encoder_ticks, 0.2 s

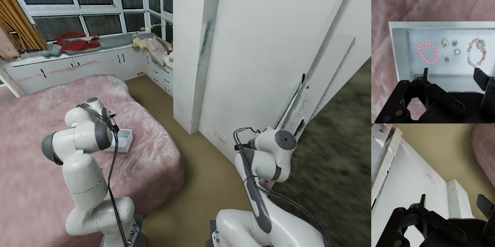R joints -3 -63 -6 -161 -4 127 -9, 349 -353 406, 48 -1 -88, -3 100 -3, 88. L joints 17 22 8 -109 -7 132 27, 576 564 159, 2 -1 -100, -1 100 -1, 80. Camera -126 -31 1080, 69 2 -73, 6 -100 3
2009,1332,1979,219,2003,3491,1944,88,2239,2300,2140,808,1971,3547,2358,80

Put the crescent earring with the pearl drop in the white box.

2009,1332,1979,219,2003,3491,1944,88,2243,2261,2158,841,1993,3462,2361,87
